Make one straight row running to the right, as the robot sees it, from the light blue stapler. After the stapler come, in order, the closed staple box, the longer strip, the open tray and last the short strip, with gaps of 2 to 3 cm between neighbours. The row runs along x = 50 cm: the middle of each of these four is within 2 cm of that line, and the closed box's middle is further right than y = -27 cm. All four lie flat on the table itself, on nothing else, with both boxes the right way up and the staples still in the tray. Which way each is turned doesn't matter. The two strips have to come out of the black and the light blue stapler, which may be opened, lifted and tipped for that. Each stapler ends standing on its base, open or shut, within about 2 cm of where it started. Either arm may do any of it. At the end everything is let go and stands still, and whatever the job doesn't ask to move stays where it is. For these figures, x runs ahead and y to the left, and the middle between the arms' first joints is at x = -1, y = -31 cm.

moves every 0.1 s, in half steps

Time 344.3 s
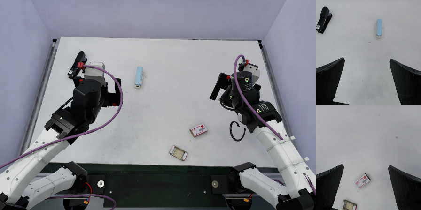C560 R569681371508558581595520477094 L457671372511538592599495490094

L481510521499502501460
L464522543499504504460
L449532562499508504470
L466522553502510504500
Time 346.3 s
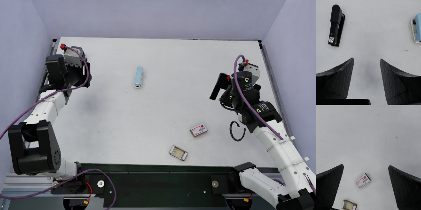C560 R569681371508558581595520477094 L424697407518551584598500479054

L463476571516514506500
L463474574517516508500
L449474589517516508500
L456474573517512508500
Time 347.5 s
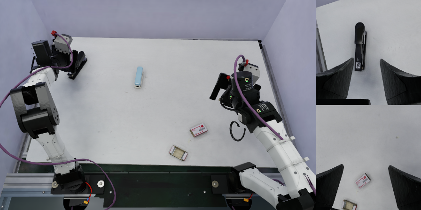C560 R569681371508558581595520477094 L405706433524550583595506469054

L465502541504512504500
L476504532503510503500
L482502529501510501500
L484500526503508500500
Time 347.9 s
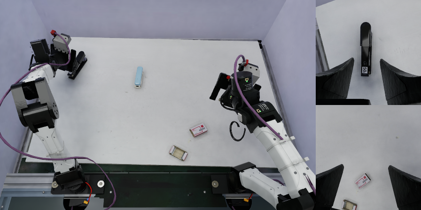C560 R569681371508558581595520477094 L402711437525552581594506466054

L484496523503508500500
L483492519506506500500
L483490519506506500500
L484490521506506500500
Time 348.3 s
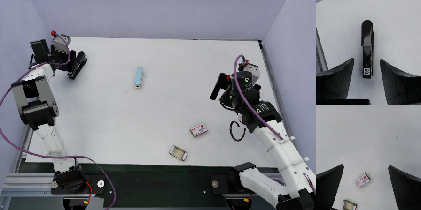C560 R569681371508558581595520477094 L400714438526554580594506466054

L484488523506506500500
L487486521506506500500
L488482516506506500500
L491478513507506501500
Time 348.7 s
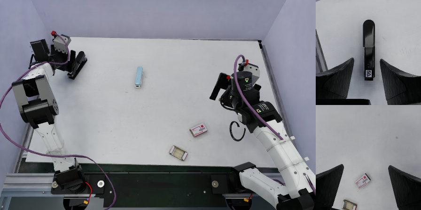C560 R569681371508558581595520477094 L400715439527554580593505465054

L491476513507504501500
L491476513507504501500
L491476513507504501500
L491476513507504501500
L491476513508504500500
L491476513508504500500
L491476513508504500500
L491476513508504500500
L491476513508504500500
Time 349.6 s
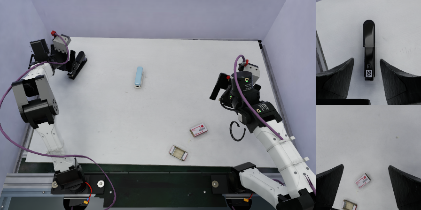C560 R569681371508558581595520477094 L399715439527554580593505464054

L492478512507504501500
L495484509
L500492506
L503500503
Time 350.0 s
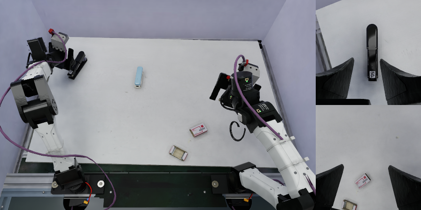C560 R569681371508558581595520477094 L398712440528552581593507464054

hold
hold
hold
hold
hold
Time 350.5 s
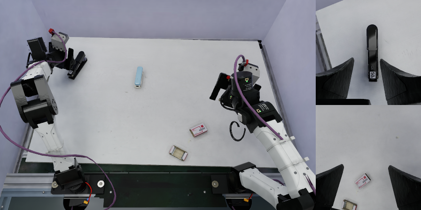C560 R569681371508558581595520477094 L398712440528552581593507463054

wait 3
L508522500494498497500
L513540498491496495500
L513540498491496495500
L513546498490496496500
L508542497491496498500
